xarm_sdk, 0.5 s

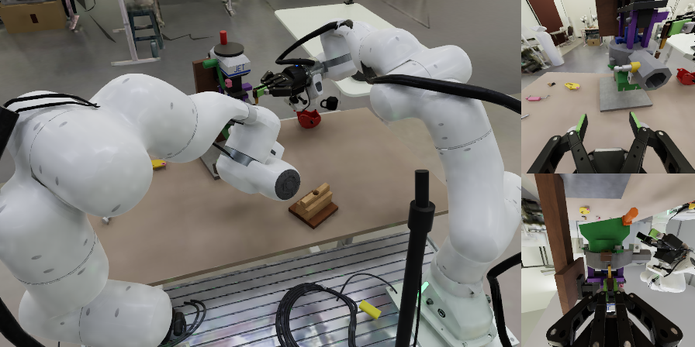R 608 -53 251, -27 96 -8, -96 -27 -4, 13. L 444 73 137, 88 17 -45, 17 -98 -3, 85. Camera -397 231 834, 72 -21 -66, -28 -96 0
right.set_servo_cartesian([608.0, -53.3, 251.2, -153.1, 84.8, -47.3])
right.set_gripper_position(125)
left.set_servo_cartesian([443.7, 73.0, 137.2, -176.1, -63.3, 6.4])
left.set_gripper_position(821)

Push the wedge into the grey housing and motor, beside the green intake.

right.set_servo_cartesian([615.9, -45.3, 249.7, 18.2, 89.6, 121.1])
right.set_gripper_position(0)
left.set_servo_cartesian([443.8, 73.0, 137.4, -176.0, -63.2, 6.3])
left.set_gripper_position(824)
